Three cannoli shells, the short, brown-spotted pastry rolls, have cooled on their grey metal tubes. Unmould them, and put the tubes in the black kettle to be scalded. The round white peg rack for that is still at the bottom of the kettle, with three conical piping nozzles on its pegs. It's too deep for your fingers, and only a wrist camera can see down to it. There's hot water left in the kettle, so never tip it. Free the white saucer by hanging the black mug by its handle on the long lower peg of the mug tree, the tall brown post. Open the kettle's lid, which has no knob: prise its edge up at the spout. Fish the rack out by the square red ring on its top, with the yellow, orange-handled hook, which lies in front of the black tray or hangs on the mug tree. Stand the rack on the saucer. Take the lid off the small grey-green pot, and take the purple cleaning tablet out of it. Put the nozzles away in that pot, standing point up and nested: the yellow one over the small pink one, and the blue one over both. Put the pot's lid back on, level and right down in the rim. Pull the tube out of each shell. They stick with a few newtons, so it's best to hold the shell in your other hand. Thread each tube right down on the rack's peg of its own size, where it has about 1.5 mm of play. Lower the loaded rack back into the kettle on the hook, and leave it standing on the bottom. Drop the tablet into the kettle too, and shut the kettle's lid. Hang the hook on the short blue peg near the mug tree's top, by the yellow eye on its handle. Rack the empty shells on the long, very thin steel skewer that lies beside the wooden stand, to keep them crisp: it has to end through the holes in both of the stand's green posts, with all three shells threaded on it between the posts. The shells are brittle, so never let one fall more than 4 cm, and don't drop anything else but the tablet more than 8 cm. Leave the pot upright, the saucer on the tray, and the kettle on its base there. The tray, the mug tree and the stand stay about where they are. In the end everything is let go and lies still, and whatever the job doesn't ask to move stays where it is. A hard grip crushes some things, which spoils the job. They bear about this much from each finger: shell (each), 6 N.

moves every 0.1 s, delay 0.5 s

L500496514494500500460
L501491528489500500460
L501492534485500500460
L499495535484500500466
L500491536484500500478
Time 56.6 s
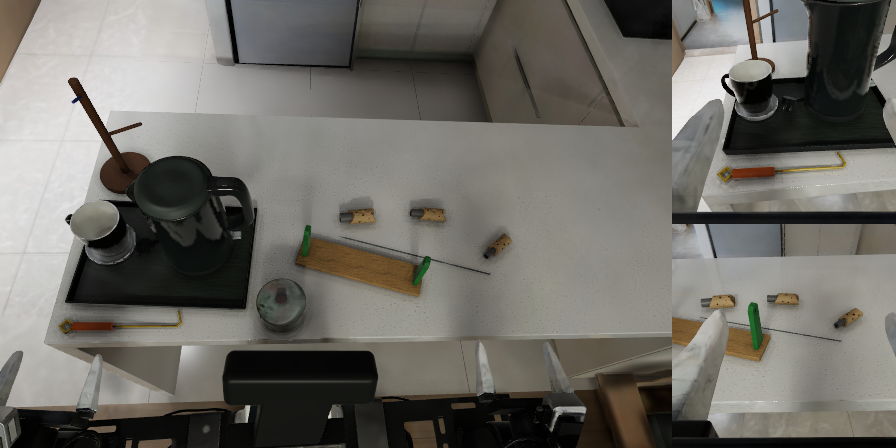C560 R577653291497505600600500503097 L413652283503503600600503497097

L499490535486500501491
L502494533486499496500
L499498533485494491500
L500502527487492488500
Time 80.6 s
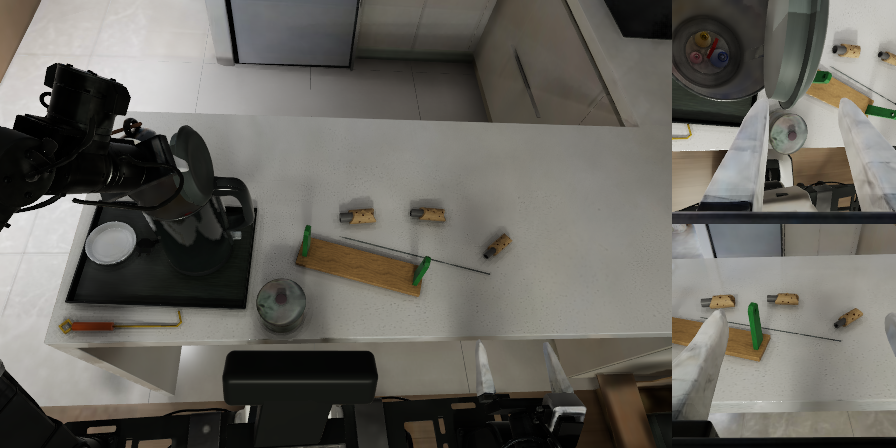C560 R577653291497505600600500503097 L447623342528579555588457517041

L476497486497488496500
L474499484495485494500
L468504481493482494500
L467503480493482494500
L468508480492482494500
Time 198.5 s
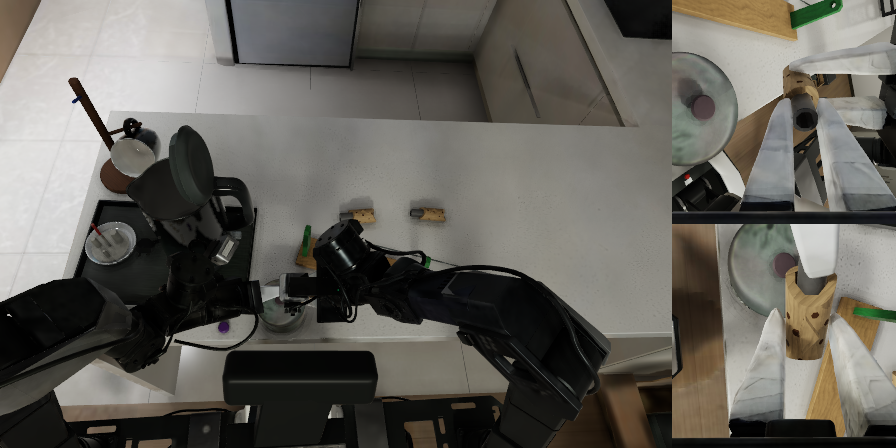C560 R495677318448582523495470595026 L487669316582543539554419475014

R507504502500495496500 L471496508499499507490
R516509504499491491500 L466498514499499510490
R513507505498495494500 L477497512499498506490
R508505506499496496500 L477499512499498507490
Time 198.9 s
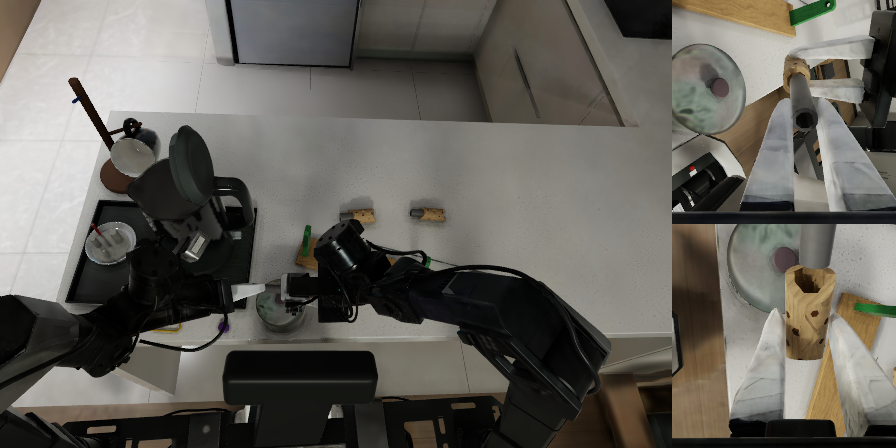C560 R496677318450583523496471595026 L475662314582543539554420475014

R509506504500494494500 L471503512498500510490
R512508504499494493500 L463503517497498512490
R508506503499496496500 L477500513498498507490
R508505504500496496500 L477500512498498507490
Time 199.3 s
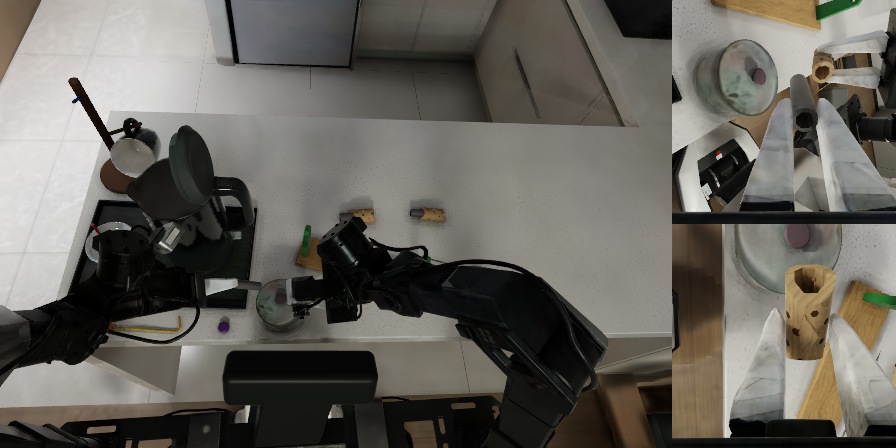C560 R501681318456588518486473595026 L464663317576552539563426477014

R510506504500494494500 L471503512498499511490
R513508504499494492500 L463503517498498513490
R508506504499497495500 L476501512498498508490
R508506504499496496500 L475502512498498508490
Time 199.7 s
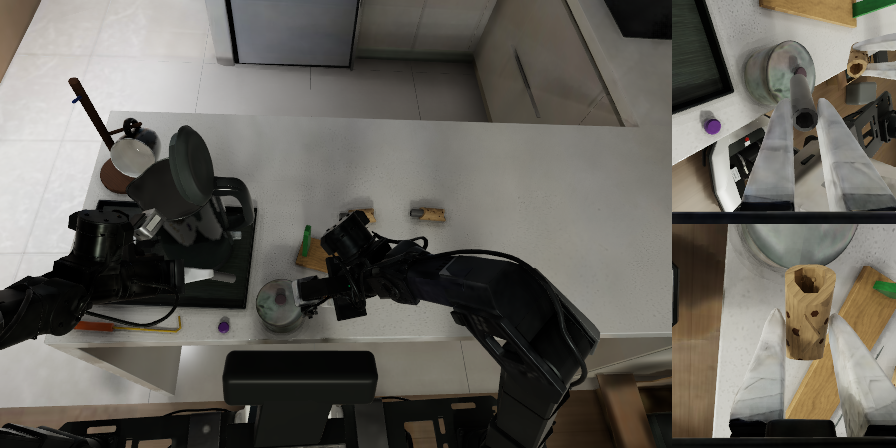C560 R505684319462591514477475594026 L454664321569563537572434479014

R510507504500494494500 L470504512498500511490
R513509504499494493500 L463504516497498512490
R507505503499496496500 L476502511498498507490
R508505504500496495500 L476501511498499507490
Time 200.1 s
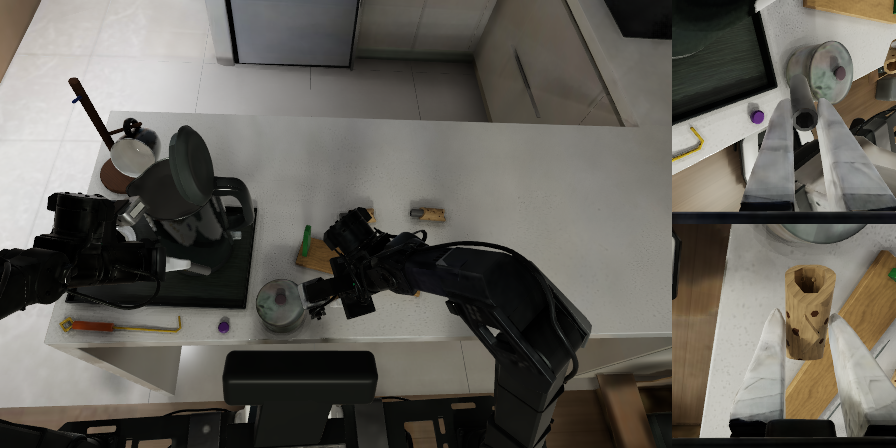C560 R509686320469594511468479592026 L443665325559572536581444480014

R510507504500494494500 L470503512498500511490
R513509504499493493500 L463504516497498513490
R508506503499496496500 L477502510498499507490
R508505504499496496500 L477502510498499507490
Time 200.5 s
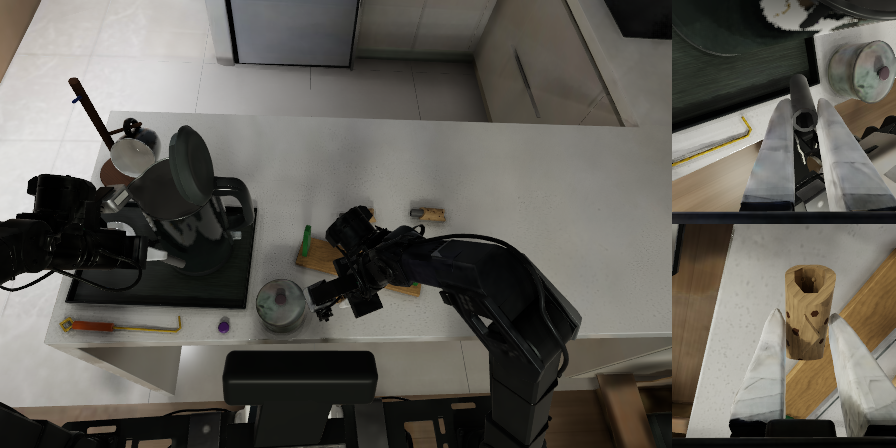C560 R514690320476597507459483590026 L432666329549581534587455482014

R510507504500494494500 L470503511498499511490
R513509504499494492500 L463503515498499513490
R507506502499496495500 L477502510498499507490
R507507504499496496500 L476503510498499507490
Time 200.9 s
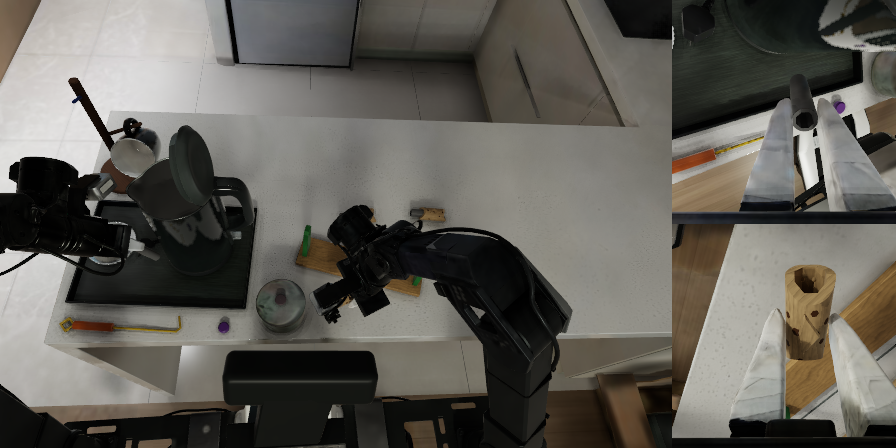C560 R518693321484599505451488586026 L421667333537588531593467483014

R511510504500494494500 L469503511498500510490
R514512504499494492500 L465503514498499512490
R513518502498494493500 L467505514498499511490
R511521502499494494500 L472506513498499509490
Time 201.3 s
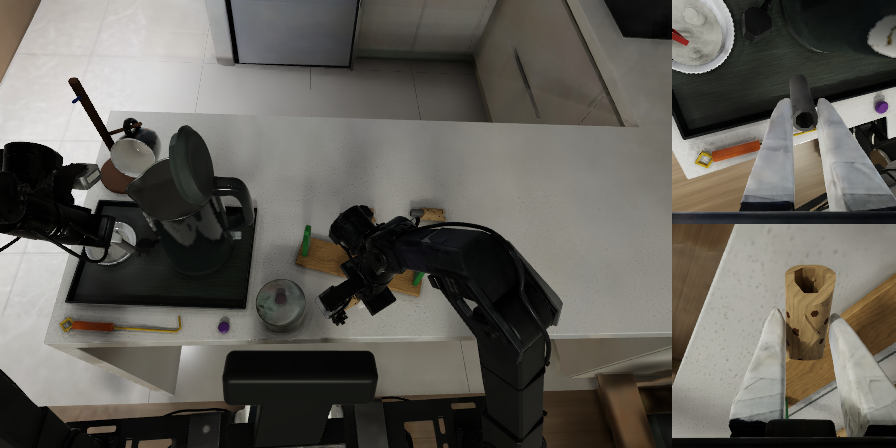C560 R522695322492600502444493583026 L411668337525592529597479484014

R508517501499496496500 L480506509498499506490
R505516499499498497500 L488509506499500504490
R503516501 L493511505
R502516501 L495512504
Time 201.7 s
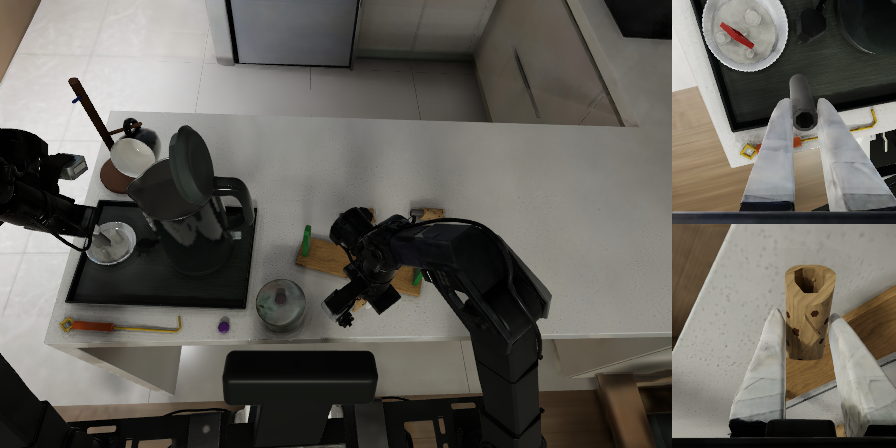C560 R527700323501600501436500577026 L399669341511596526598494484014

R502511499 L497510501
R501506500 L498509500
R500503501 L499509500
R499502501 L500510500
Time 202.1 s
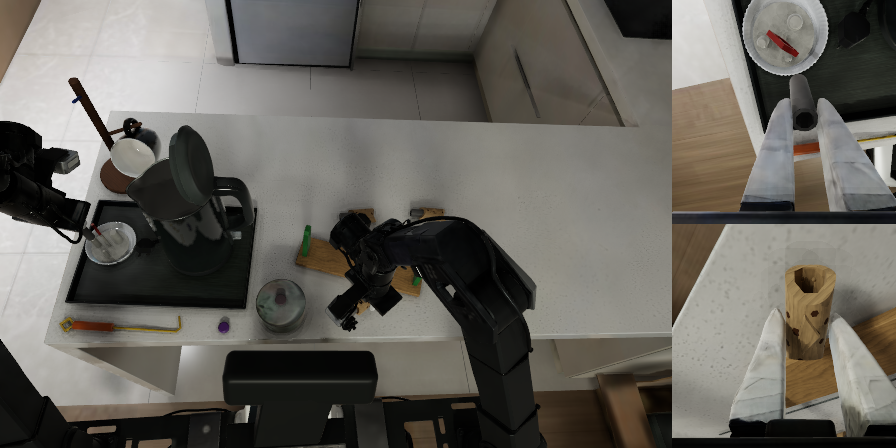C560 R529706323505600501434502575026 L393672345504596526599500484014

R500503501 L500510499
R500504500 L500509500
R500504500 L501509500
R500502500 L501507499
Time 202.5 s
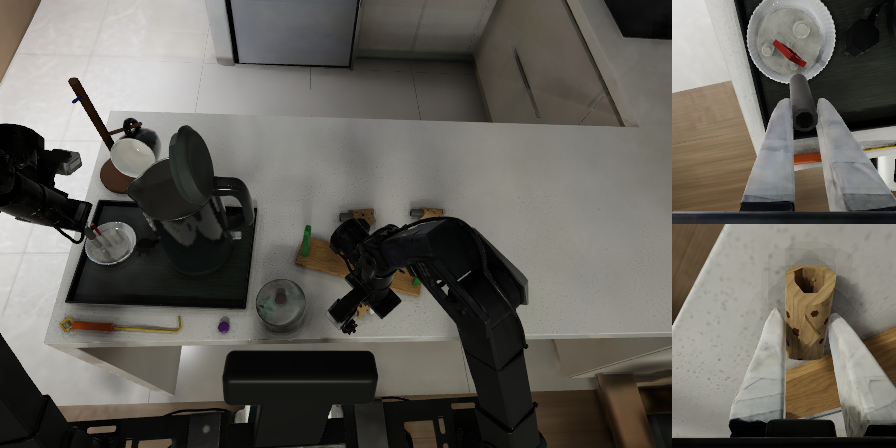C560 R530709323505600501434503575026 L393675346504596526599500484014

L500504498
L500502499
hold
hold
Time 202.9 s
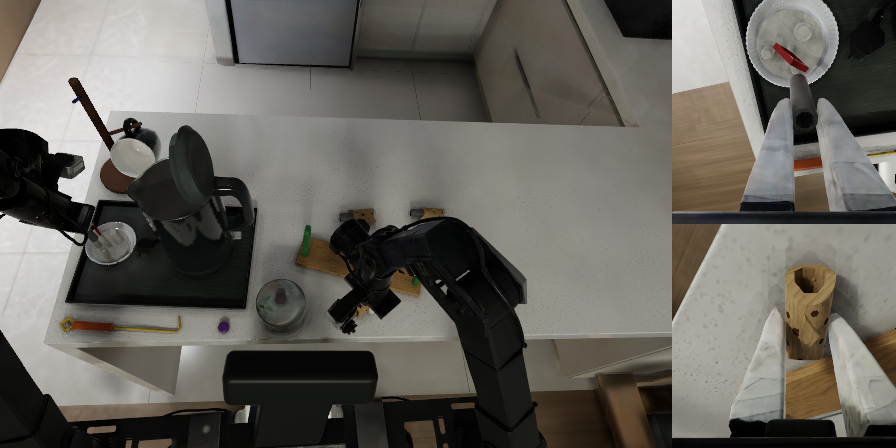C560 R530710323505600501434503575026 L392678346504596526599500484014

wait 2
R499499501500499500515 L500501499499500501506
R499498501500499500515 L501502498498500501500
R499498502500500500509 L502505499
R498497502 L501508499
R496486502 L500511500
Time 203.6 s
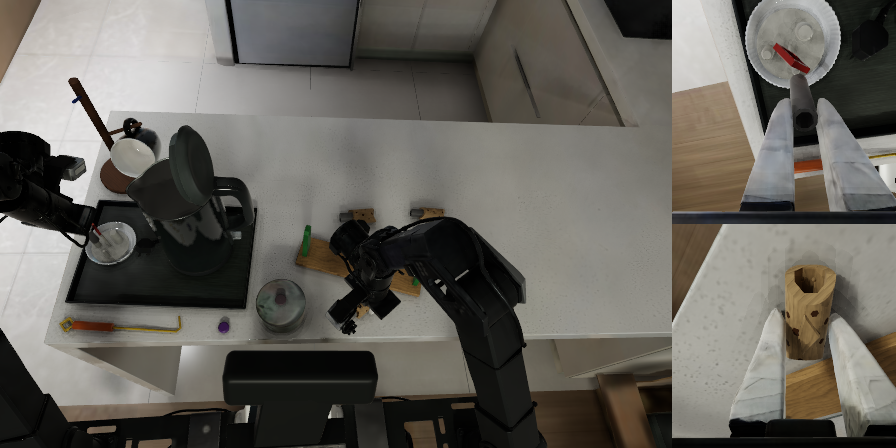C560 R530710323505600501434503575026 L392679346504597525599500484014

R495474501501500501500 L500514499
R497468504 L500515499
R498467507502501503500 L500514498
R505474518501505505500 L500512498
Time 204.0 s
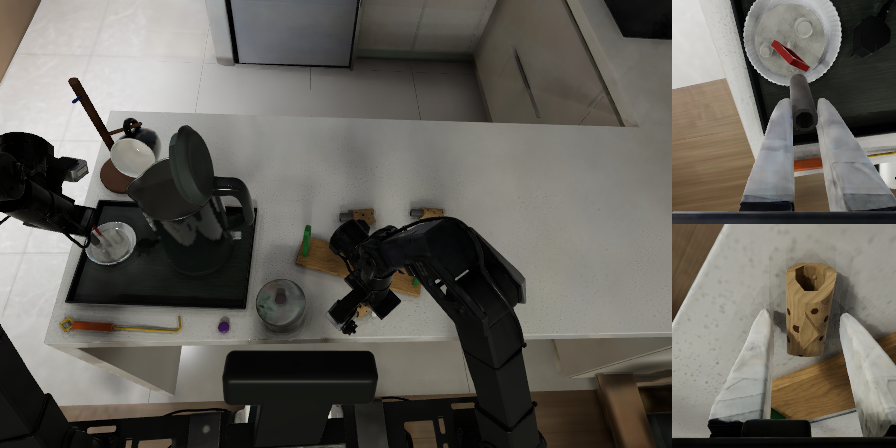C560 R530710323505600501433503574040 L393680346503597524599501484014

R511480528500508506500 L500511499
R511487526501508505500 L500508499
R511489526501508505500 L500505499
R511489528500508506500 L500503499
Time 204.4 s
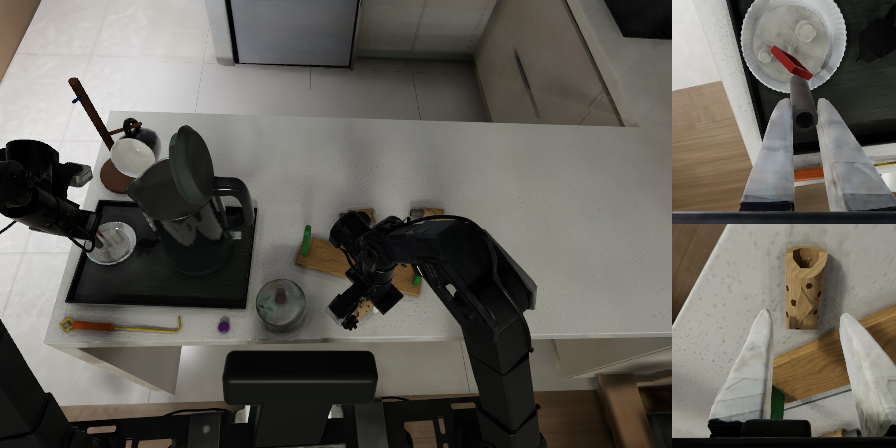C560 R529701324505600501433503574040 L393685346503597524599500484014

R515487536501510508500 L500503500
R511491525501507505500 L500503499
R513493524501507505500 L500503499
R514493526500508506500 L500503500
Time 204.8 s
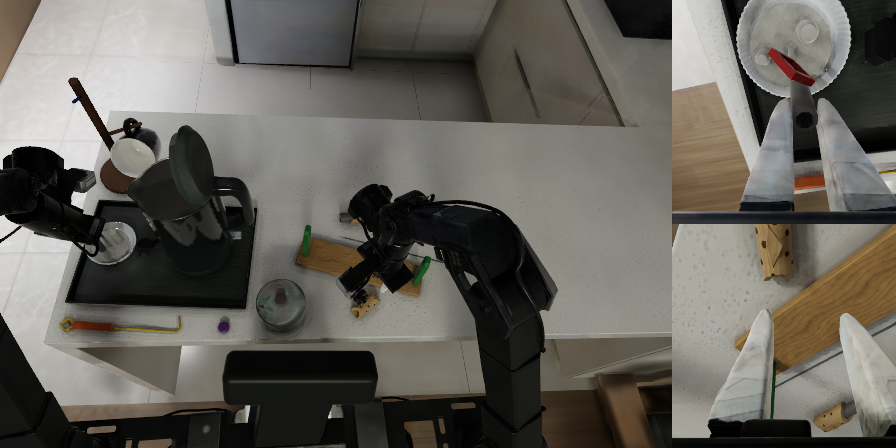C560 R533694332498600501441498580040 L393688345503597524599500484014

R520491534501511507500 L500504500
R514494524501507505500 L500503499
R515496522501507506500 L500503499
R519498523500508507500 L500503500
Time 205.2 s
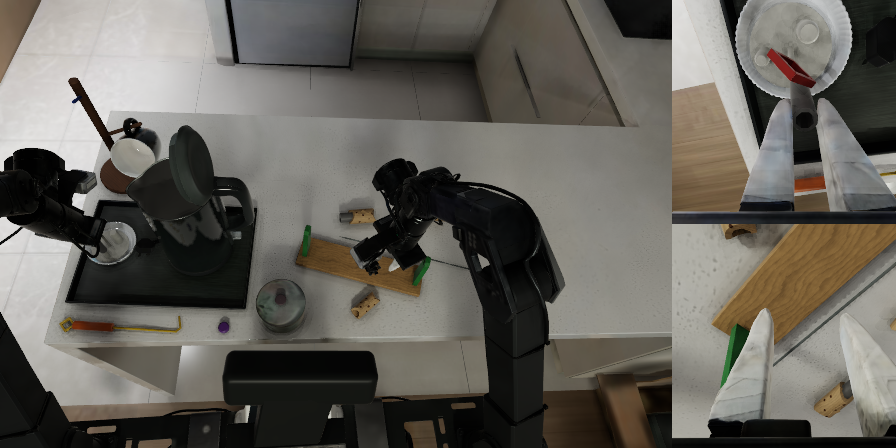C560 R537691343490599502449493586040 L393689345503597524599500484014

R527498530501511508500 L500504500
R519500520500508505500 L500503499
R520502518500507505500 L500505499
R522504519500508506500 L500507499
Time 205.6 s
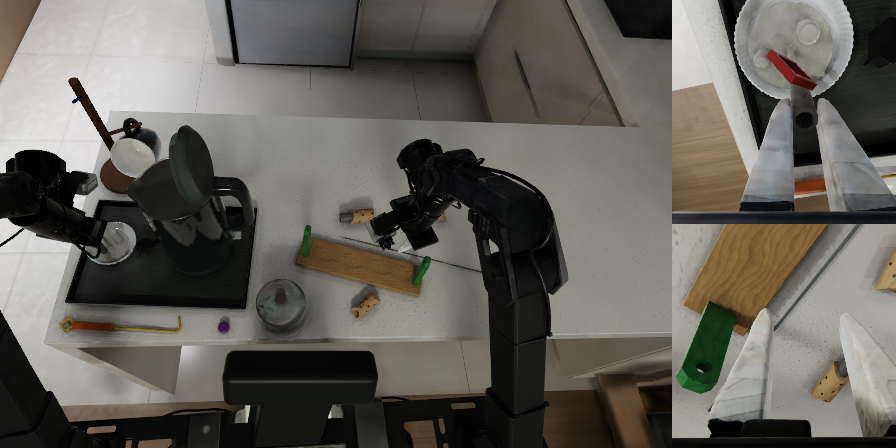C560 R543688353482598504460489591040 L393690346503597524599500484014

R532506524501511507500 L500509499
R523505515501508505500 L500506499
R523506513500507505500 L500505499
R524508515500508506500 L500504500
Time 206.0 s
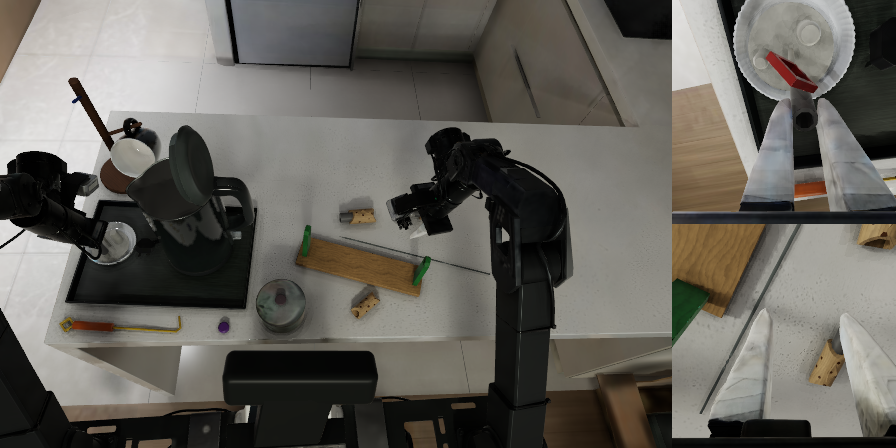C560 R550688361474596506471486595040 L393691346503597524599500484014

R531510518501509507500 L500506499
R525509512500507505500 L500505499
R519506511500506504500 L500504499
R515504511501505504500 L500502499
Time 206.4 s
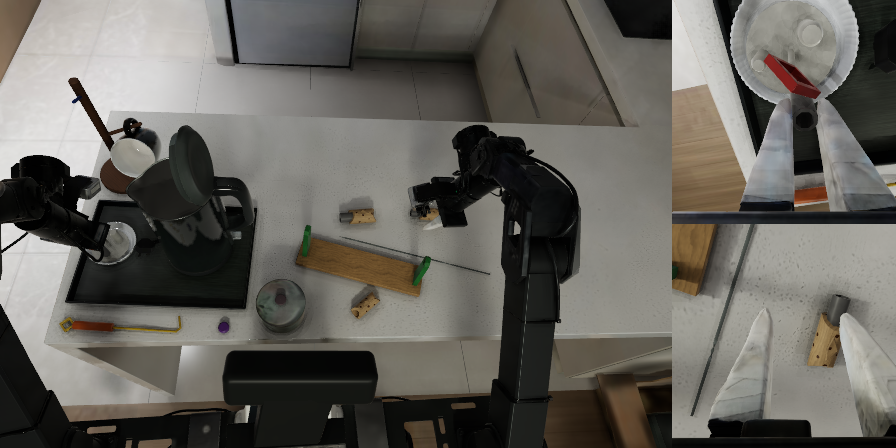C560 R559691367468594510483484597040 L393694346503597524599500484014

R515504510501505503500 L500502499
R515505507500505503500 L500502499
R510503506500504503500
R508502505500503502500 L500502500
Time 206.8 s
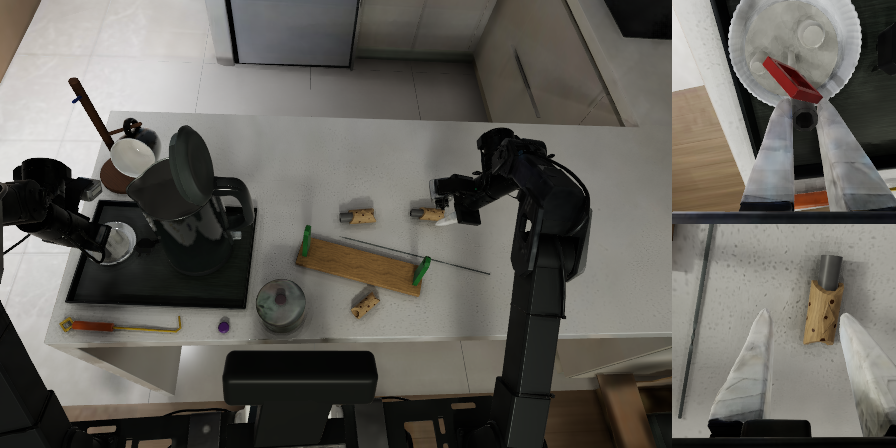C560 R569694373462592513494483598040 L393695346503597524599500484014

R507501504
R507501504500502502500
R506502504500503502500 L500501500
R507502504500503502500
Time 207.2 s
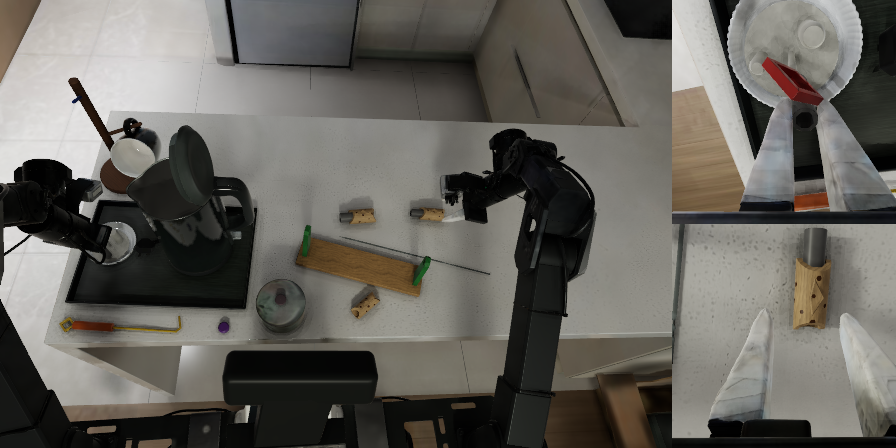C560 R574696376459590516500482598040 L393696346503597524599500484014

R504501503
R502500502
hold
hold
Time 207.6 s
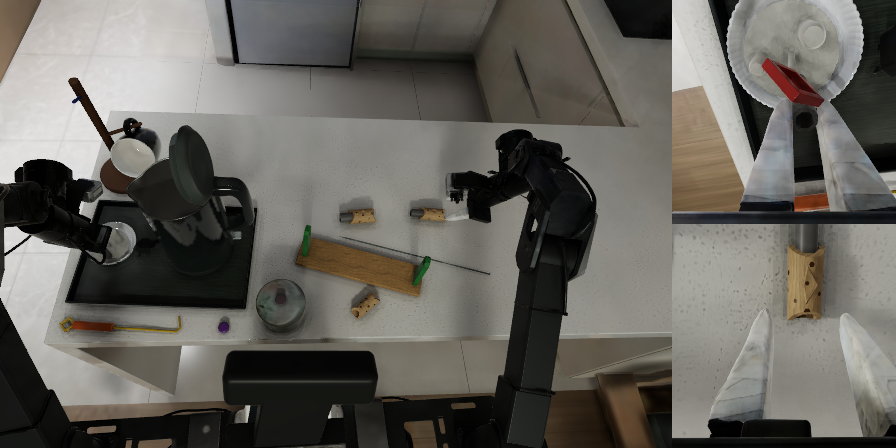C560 R577697377458589517503482598040 L393696346503597524599500484014

hold
hold
hold
hold
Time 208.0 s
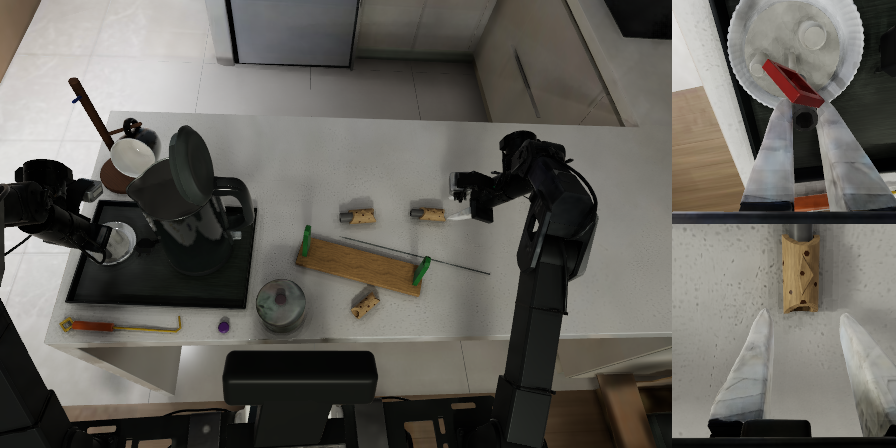C560 R578697378458589518504482598040 L393696346503597524599501484014

R494510501
R490518502500499500500
R488522500499497500500
R488519499498497500500
R492514500
R494510501
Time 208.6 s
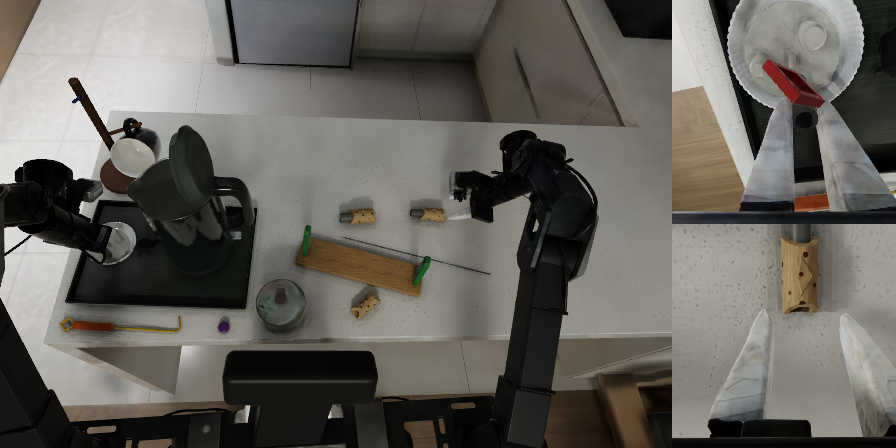C560 R578697379458588519505481598040 L393696346503597524599501484014

R494509501
R494509500
R495510499
R496509500
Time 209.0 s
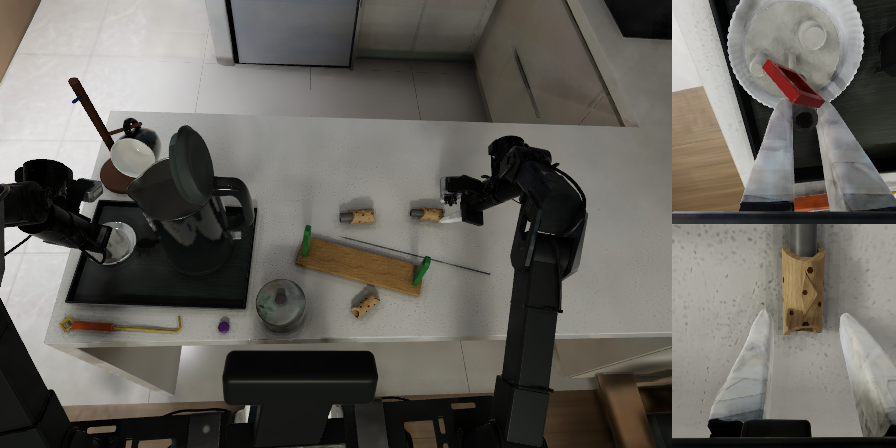C560 R574704380457589517503483598040 L393696346503597524599501484014

R496509500
R496508500
R497505499
R498503499
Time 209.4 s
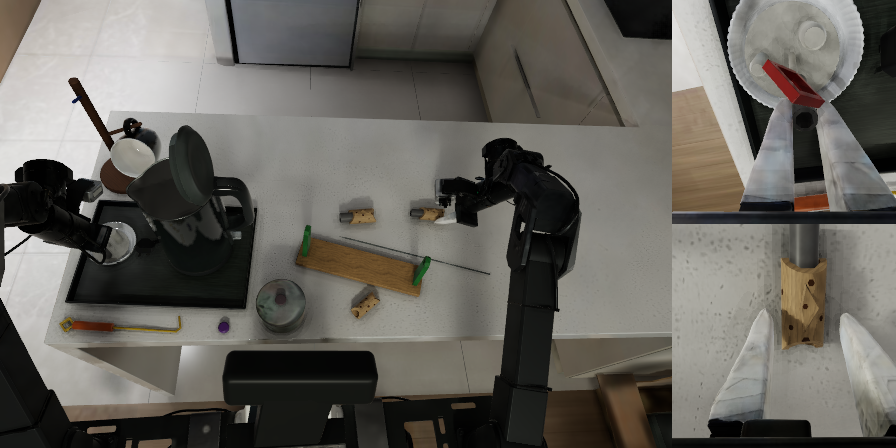C560 R572706380457588517503482598040 L393696346503597524599501484014

R499501499
hold
hold
hold
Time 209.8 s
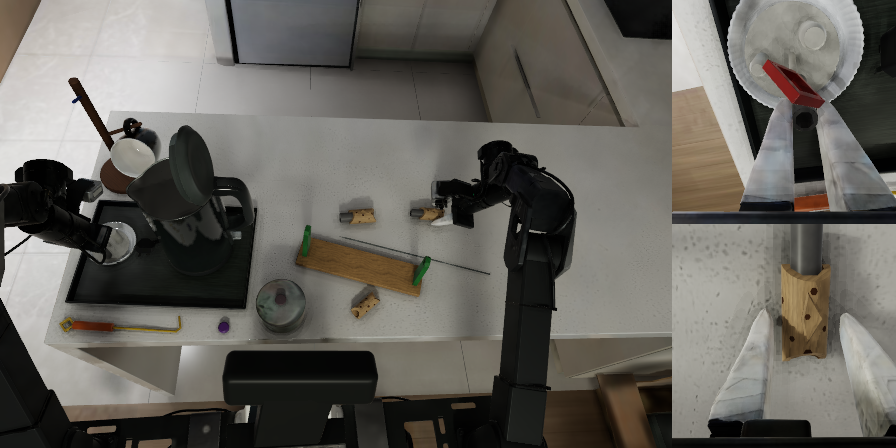C560 R571709381457588517503482598040 L393696346503597524599501484014

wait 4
R500500500500500500495 L500501499499500500514
R500500500500500500495 L500501499499500500509
R500500500500500500495
R500500500500500500495 L500495502
R500500500500500500495 L500496502
R500500500500500500495 L500496502
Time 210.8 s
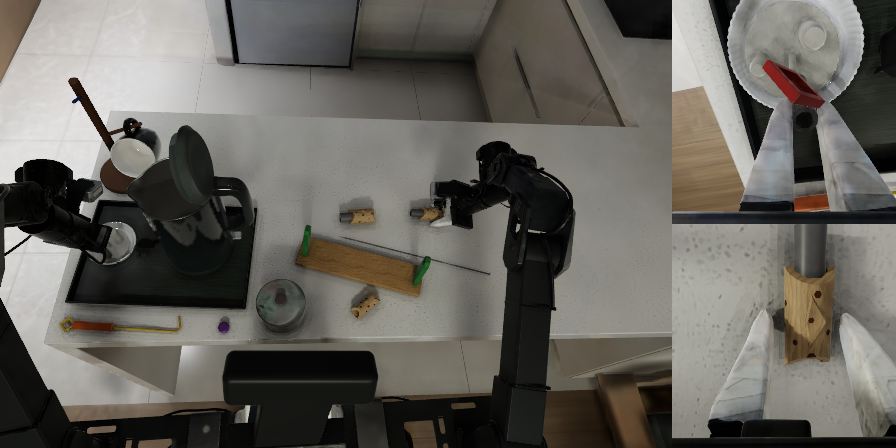C560 R571709380457589517502483598038 L393697346503597524599501484018

R500500500500500500495 L500498501
L499498501
hold
R500500500500500500508
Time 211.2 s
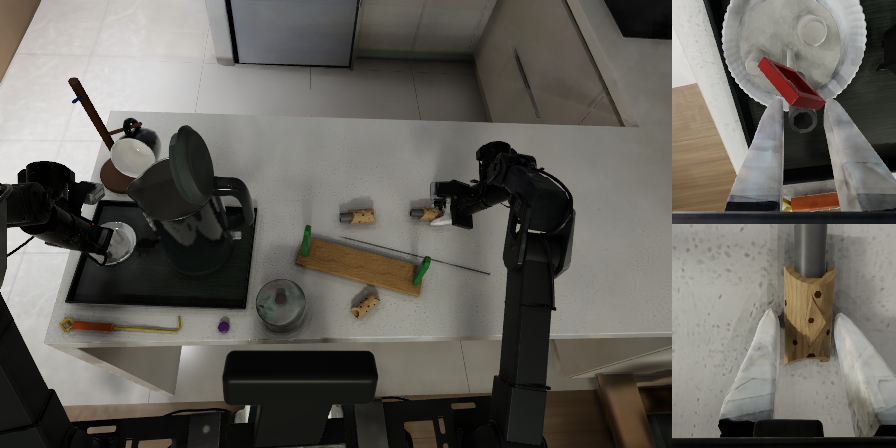C560 R571709380457589517502483598031 L393698345503598522599500484024

R500485501 L500498501
R500470502501500500500 L500497501
R500473504 L499497501
R495473505504500500500 L500484500
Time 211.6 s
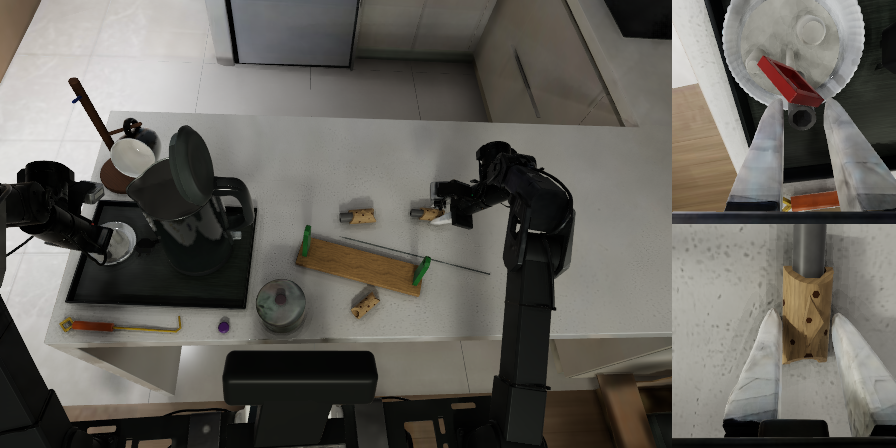C560 R571709380457589517502482598030 L393697345503597522599500484024

R490475500503500502500 L500471500
R477474495502499505500 L501460501502500500500
R469472493503499506500 L503458500503500499500
R465476492503498506500 L509463492502501497500
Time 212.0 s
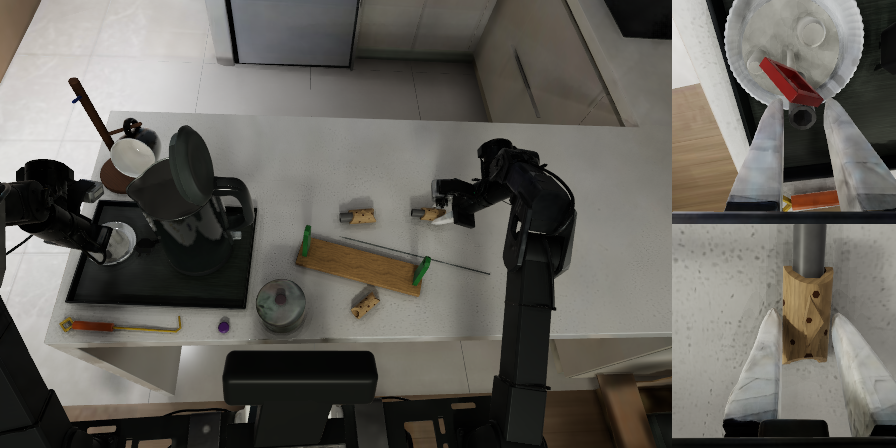C560 R571703380457589516502483599030 L393696345503597522599500484024

R466479491503498507500 L514467487502502495500
R469481491503498507500 L516469484502502495500
R471483489503498506500 L516470483502502495500
R470484488503499506500 L518470482502502495500
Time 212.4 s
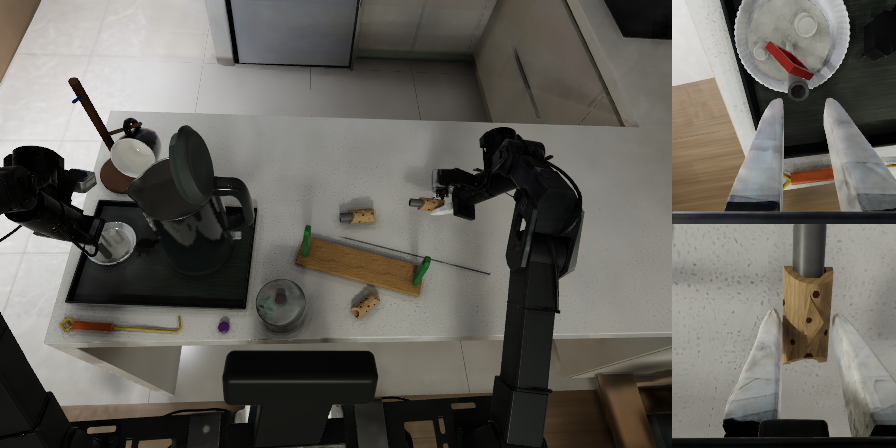C560 R564694379453586519504481598030 L393684344504597522599500484024

R469484487503499507500 L518470481501502495500
R479489490502498505500 L513479487501502497500
R480491488502498505500 L515481489502502496500
R476490486503499506500 L521480486502502494500
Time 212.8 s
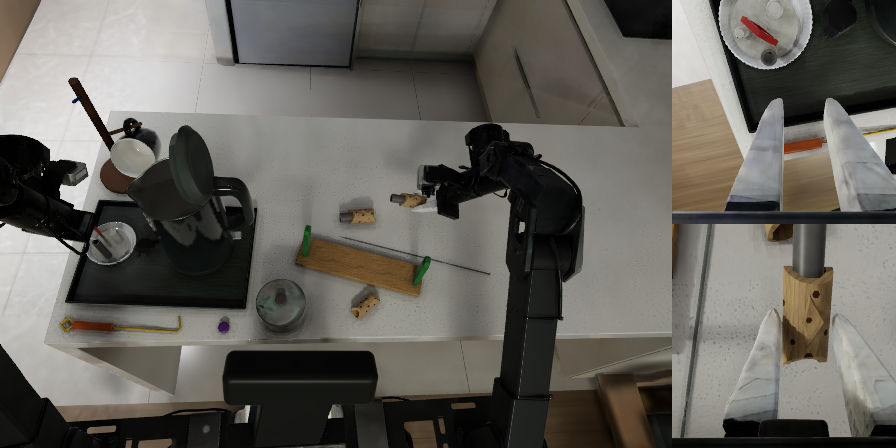C560 R552687375445581520503478597030 L399672339511596524598494482024

R471489481503499507500 L526477482501503493500
R478490486503498505500 L518483487501502495500
R480492485503498505500 L521488490502503495500
R477492483503499507500 L529490489502503493500
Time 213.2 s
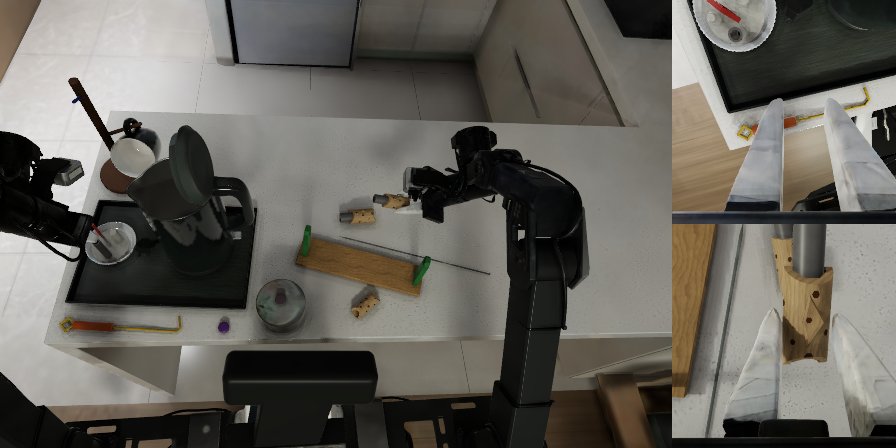C560 R543683371438576522504476597030 L405663333516595526597489480024

R472492478503498508500 L536488485502504492500
R479493484502498505500 L524492489502503495500
R481494484502498505500 L525496491501504494500
R478493481503499507500 L532499492501504492500
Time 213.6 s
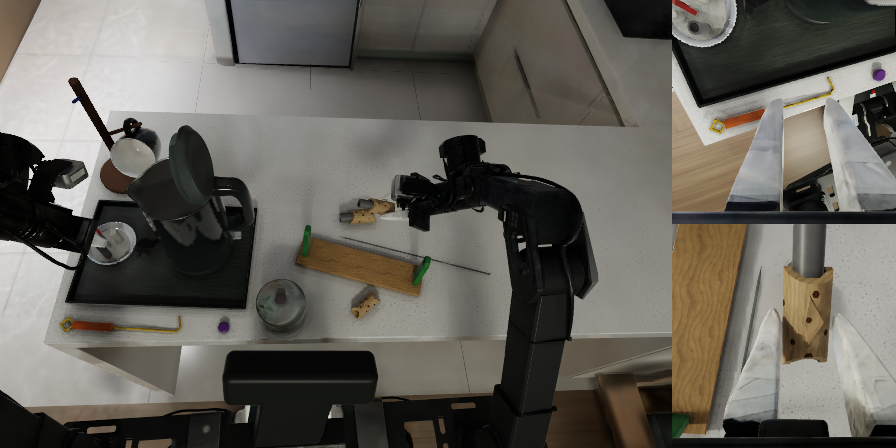C560 R534680366433570524505473596030 L413656328524593527596482477024

R473492476504498508500 L539500490501505491500
R481494482503498505500 L527499492501503494500
R482494482503498505500 L527500492502503495500
R480493480503499506500 L533502492502504493500
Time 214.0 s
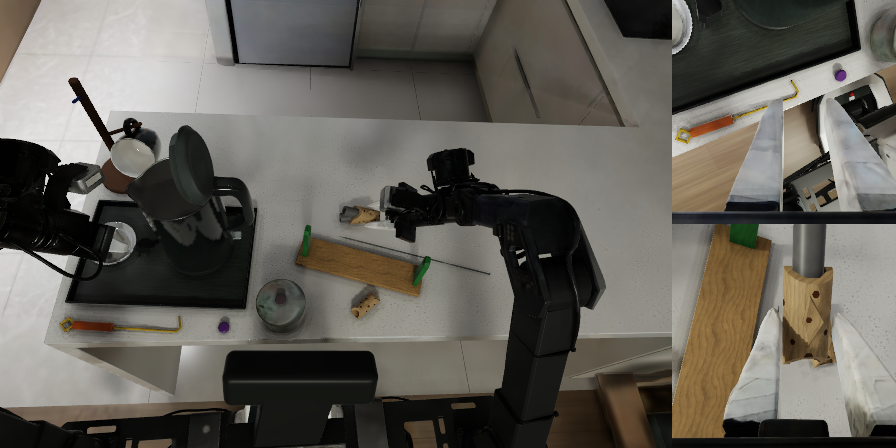C560 R525678359427564524506471596030 L424652325534589529593474473024

R475492474503498507500 L539503490502506491500
R482494480502498505500 L526503492501504494500
R484494480503498505500 L527503492501503495500
R483492478503499506500 L533502492501503493500
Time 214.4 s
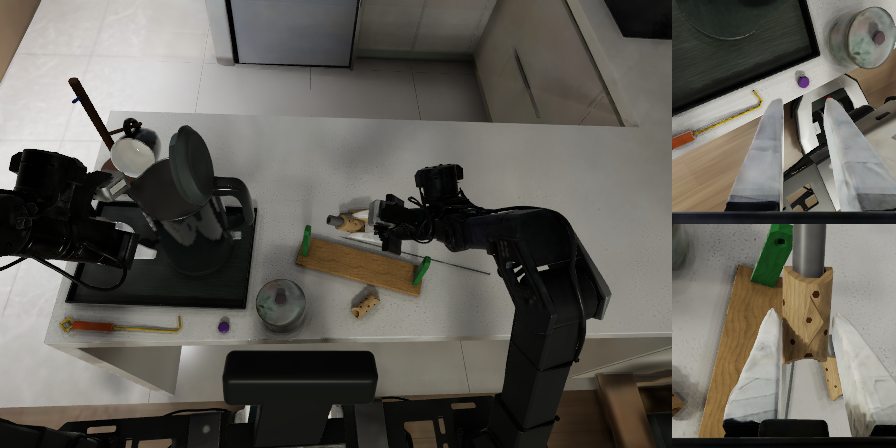C560 R517676352421556526508468595030 L436651323543585530589466469024

R479491472503498507500 L539502490502506492500
R485493480503498505500 L527503493501504494500
R488493479503499505500 L527503493500504494500
R487491476503500506500 L532503492501504493500
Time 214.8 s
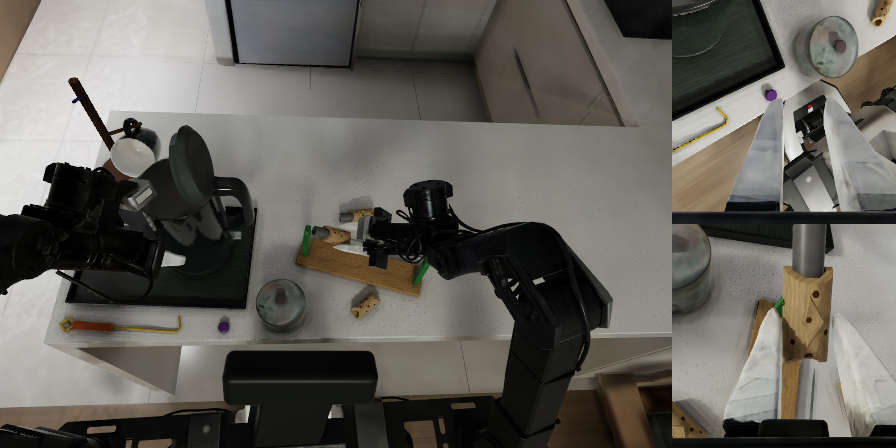C560 R510674344417549526510467594030 L448652321552580530584459465024

R484490470503498506500 L537504490501505492500
R488493477502498505500 L527506492500504495500
R491494481502498504500 L522506494500503496500
R493494483502499503500 L520505495500502496500
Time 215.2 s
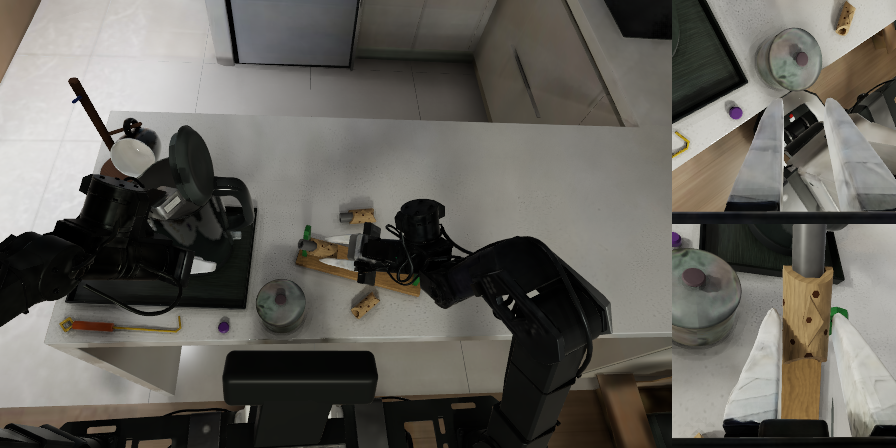C560 R504671336413542527512465593030 L460652319561574530578452460024

R493494483502499503500 L519504495500502497500
R494494487502499503500 L515505496500502498500
R496495490501499503500 L512504496500502498500
R497496492 L509504497
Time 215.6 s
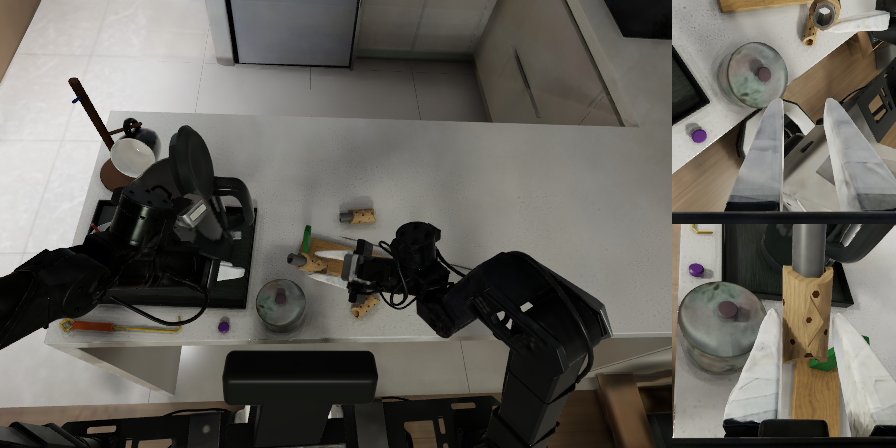C560 R499669327410535526513463592030 L471652317569567529571446455024

R497497493501500502500 L508504498500501499500
R496496493 L508504498500501498500
R497497493 L508504497
R497497493501499502500 L508504497499501499500
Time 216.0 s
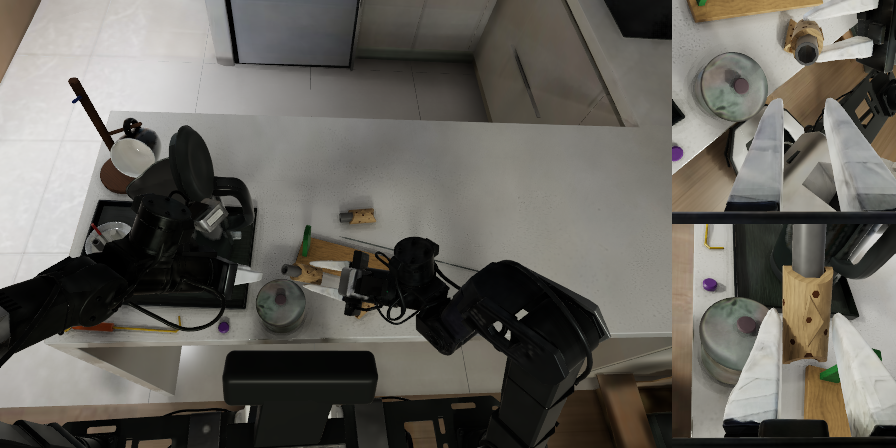C560 R497667321408531526513463592030 L478652315572563528568443453024

R498496496 L506504498
R499498498 L502504499
L500504499
L500503500
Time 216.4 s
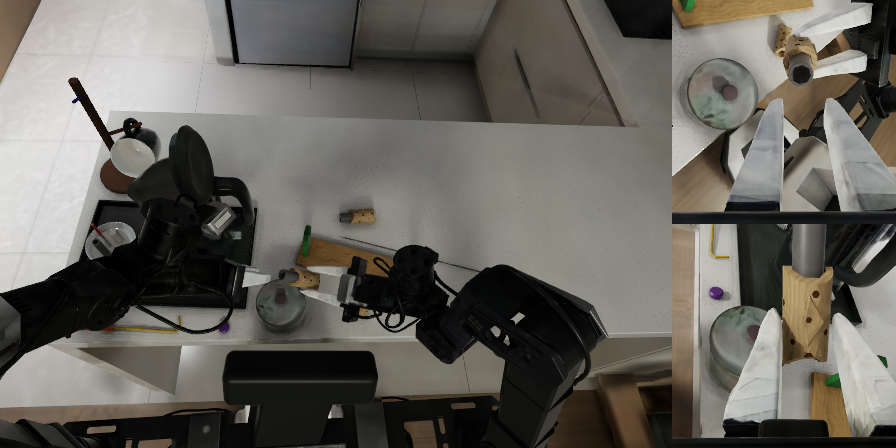C560 R496667319408530526514462592030 L481652315574561528566442452024

L500503500
L500503500
L500502500
hold
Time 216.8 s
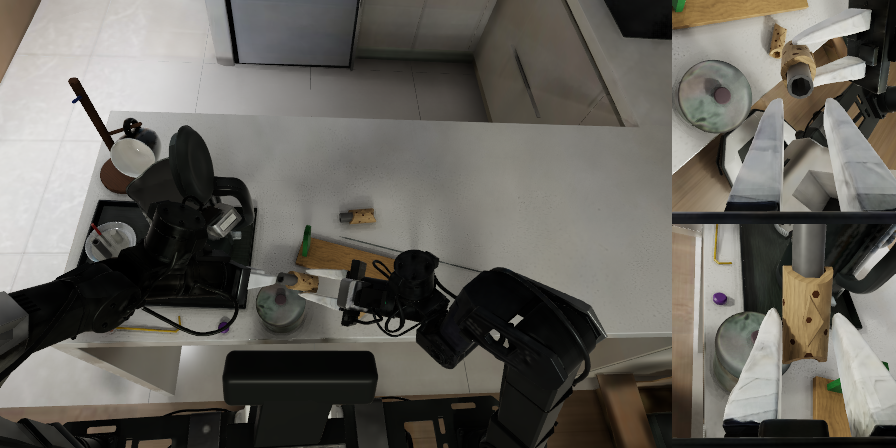C560 R495665318407528526514461591030 L482653314575561527565442452024

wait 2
L506504501500501500508
L511507503500502500508
L513508503499503500505
L511506502
L509503502
L508503501
